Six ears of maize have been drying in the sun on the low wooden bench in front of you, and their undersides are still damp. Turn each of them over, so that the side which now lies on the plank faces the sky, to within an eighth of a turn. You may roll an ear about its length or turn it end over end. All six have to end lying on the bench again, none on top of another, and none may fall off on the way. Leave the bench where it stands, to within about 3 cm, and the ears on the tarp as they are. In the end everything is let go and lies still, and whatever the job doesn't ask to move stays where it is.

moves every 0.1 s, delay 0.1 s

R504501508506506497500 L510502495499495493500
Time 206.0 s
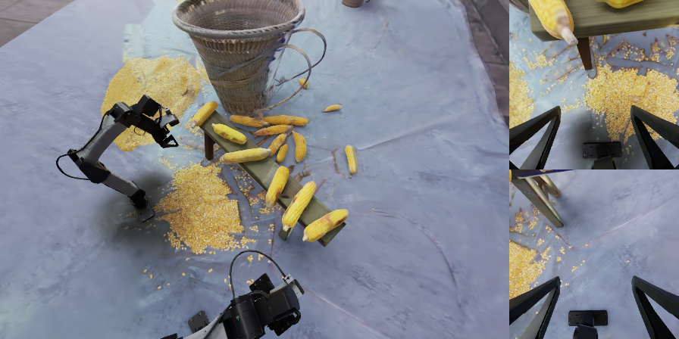C557 R519703264537589526556501417098 L406703424540588525557498418098

R508503516512512495500 L520503491499490485500
R511504528524521492500 L533503482495483473500
R511502536532528491500 L538500474490478463500
R510503538539531493500 L541500469482476458500
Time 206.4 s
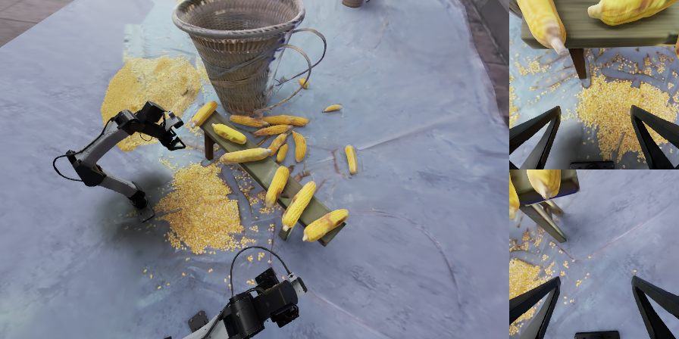C557 R524705271549580535547509412098 L416706422553579530561489422098

R511505537543532496500 L542504467475477457500
R513509535546530499500 L542507469469481457500
R514510534547528501500 L540509470465484458500
R515511533548524503500 L538508472462488460500
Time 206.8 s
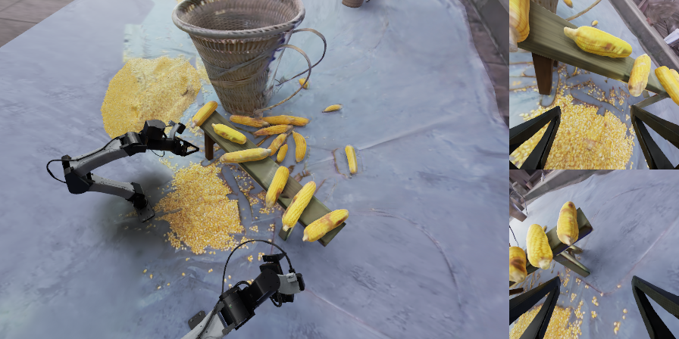C557 R530706287569552551528546416098 L433706414580551531558447438098

R515511533549521503500 L538508472460492462500
R517513533550517504500 L537508474458497464500
R518520534549513505500 L538511475457501466500
R516521529542509506500 L533517479460504474500
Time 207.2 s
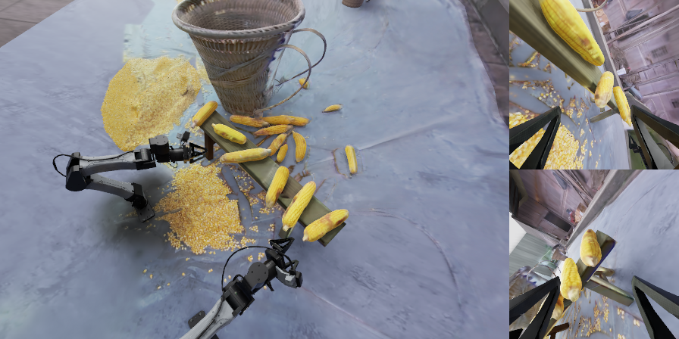C557 R537706303581509557521587456098 L450705404597512522519407469098

R513521524535506506500 L527519481464506480500
R508513512522504506500 L515512489475504489500
R504508503511503505500 L506507493484503496500
R501501498506502503500 L501500496492502498500
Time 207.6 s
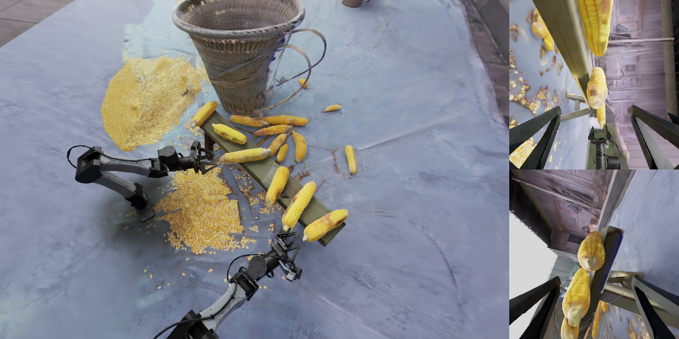C557 R541712309584498555515597480098 L457711400598503517503400496098

R499497499504501500500 L500497497496502498500
L500497497498502498500
L500497496
L500498497
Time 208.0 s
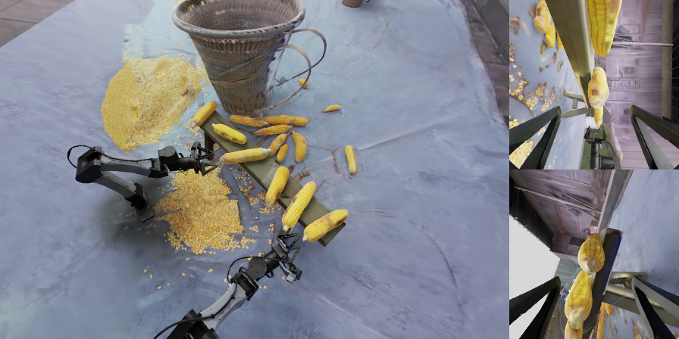C557 R541711308584496554515598483098 L457710400599502517502400500098

L500499498
hold
hold
hold
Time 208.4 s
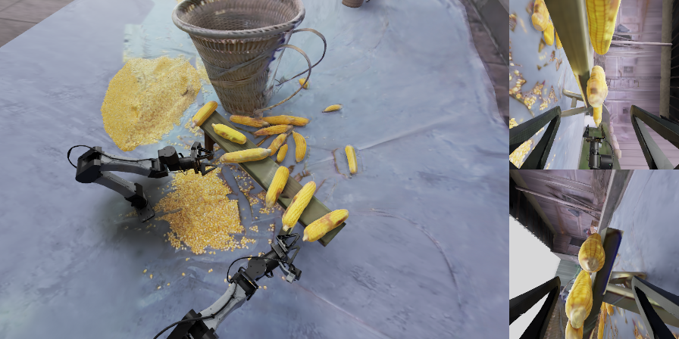C557 R541711308584496554515598484098 L457710400599501515501400500098

hold
R500501501 L507498500501500499500
L514496500501501498500
R506496502 L526497502
R512490502 L534492505501501498500
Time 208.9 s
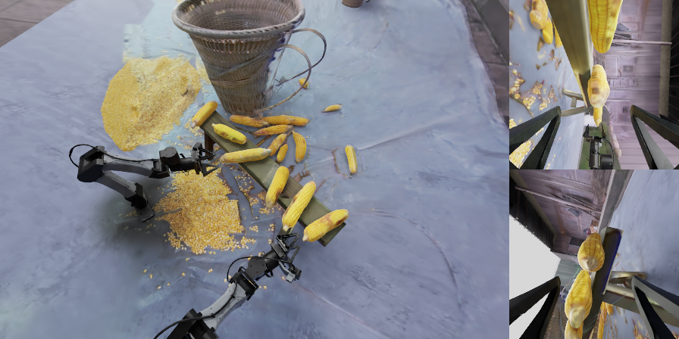C557 R541711309584496554515598484098 L460713399599502514502400500098

R524487510 L539485506501500496500
R534480517502500497500 L540484507501500496500
R536479518503500497500 L535486506501499497500
R531483516502499497500 L529487507501498497500
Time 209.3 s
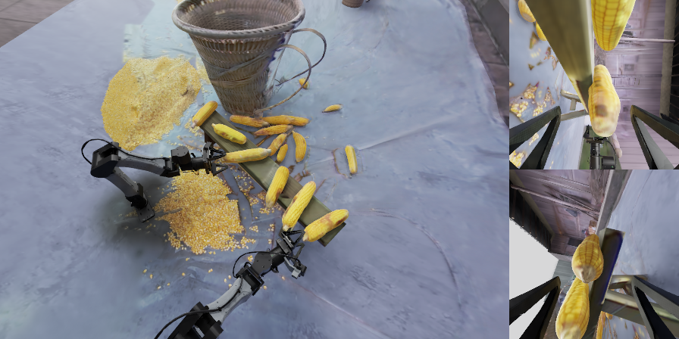C557 R547712312585498553513597482098 L471712400599502512502400500098

R522483511502499497500 L521486506501498497500
R516484508502498498500 L516487506501498497500
R511485504502499498488 L510487506501498497481
R509484502502499498488 L507488505501498497481
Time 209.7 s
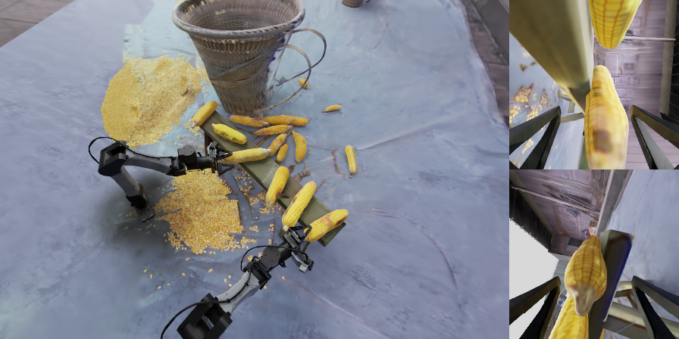C557 R552711316585498553514597482095 L477712400599501511501400500093

R508485501502499498494 L505489505501498498491
R507485501502499498500 L505488505501498498500
R507486500502499498500 L505488505501498498500
R507486500 L505489505501498498500
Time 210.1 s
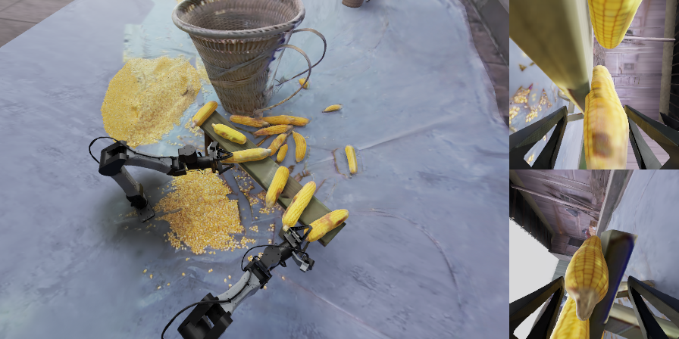C557 R553711316585497553514597483087 L477711401599500511500400500080

R505489500502499498460 L504493505501498499460
R503493501501499499460 L502498504500498500460
R501498501500500500460 L501501503500498500460
R501499500500500500460 L500501502500499500460
